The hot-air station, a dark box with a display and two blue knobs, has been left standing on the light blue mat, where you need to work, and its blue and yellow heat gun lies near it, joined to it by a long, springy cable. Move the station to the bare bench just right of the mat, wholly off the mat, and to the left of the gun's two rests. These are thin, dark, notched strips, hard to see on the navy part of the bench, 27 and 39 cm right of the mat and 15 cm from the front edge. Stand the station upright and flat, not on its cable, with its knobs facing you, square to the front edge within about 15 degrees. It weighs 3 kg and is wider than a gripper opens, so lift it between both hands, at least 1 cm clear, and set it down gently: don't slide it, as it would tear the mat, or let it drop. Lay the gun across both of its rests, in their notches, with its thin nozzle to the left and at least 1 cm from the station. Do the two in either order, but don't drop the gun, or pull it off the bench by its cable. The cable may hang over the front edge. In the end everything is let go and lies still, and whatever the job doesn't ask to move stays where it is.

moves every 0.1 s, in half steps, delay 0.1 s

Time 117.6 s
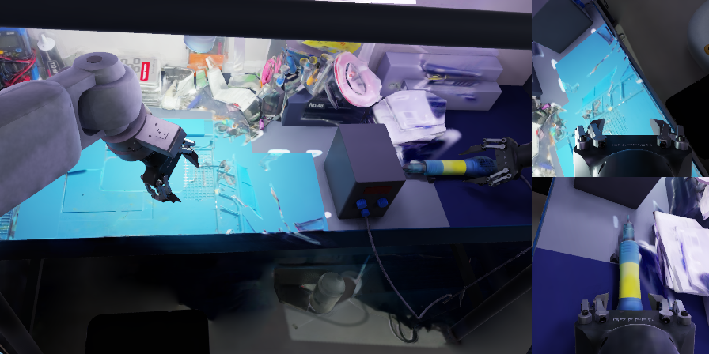C553 R643707424447579531488457589061e670604323 L492686381537590523463537415070e419598287

R536416479e543478450
R528424485e537490453
R519430492
R506460497
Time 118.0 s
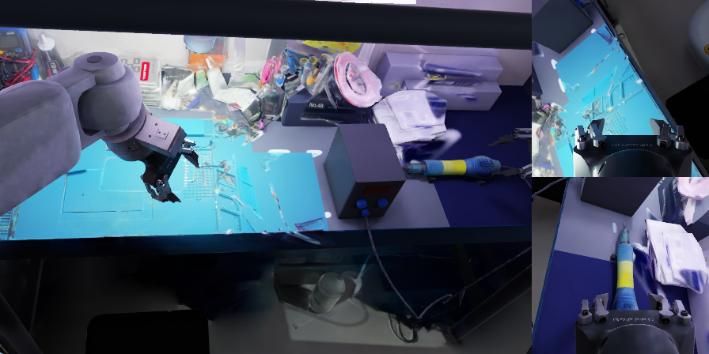C553 R651693419447579531488457590061e678599315 L492686381537590523463537415070e419598287

R502484500
hold
hold
hold
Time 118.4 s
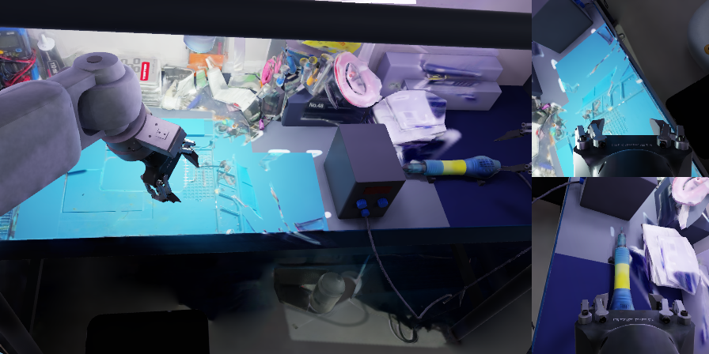C553 R652689419447579531488457589061e679598313 L492686381537590523463537415070e419598287

hold
hold
hold
hold
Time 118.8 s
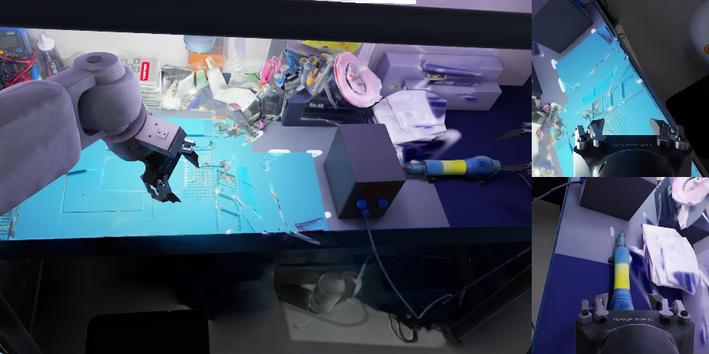C553 R652689419447579531488457589061e679598313 L492686381537590523463537415070e419598287

hold
hold
hold
hold
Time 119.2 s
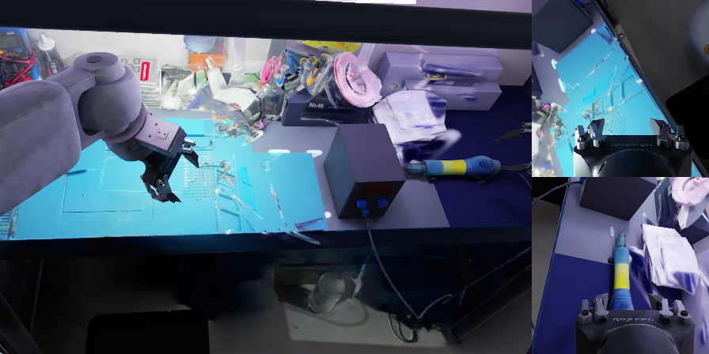C553 R652689419447579531488457589061e679598313 L492686381537590523463537415070e419598287

hold
hold
hold
hold
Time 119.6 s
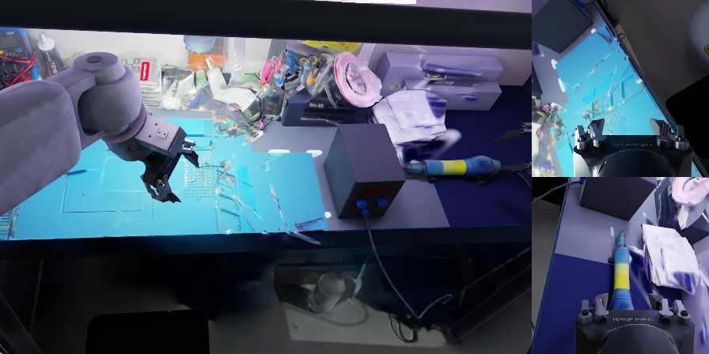C553 R652689419447579531488457589061e679598313 L492686381537590523463537415070e419598287

done
